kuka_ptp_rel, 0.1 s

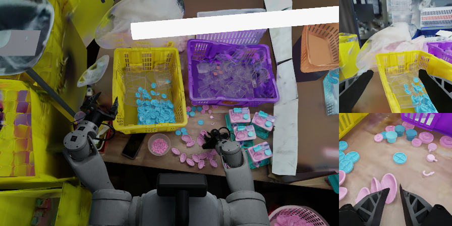R joints -108 -68 86 -112 -1 46 26, 396 -166 25, 59 32 -74, 47 -88 0, 23. L joints 94 -83 -125 -128 5 47 -53, 460 308 324, 94 -24 -24, -25 -97 -2, 82. Camera 16 27 1188, 39 1 -92, 3 -100 0

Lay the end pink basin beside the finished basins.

R: PTP_REL {A1 -0.06, A2 0.04, A3 0.07, A4 -0.13, A5 0.05, A6 -0.11, A7 0.02}
R: GRIP(0.6)
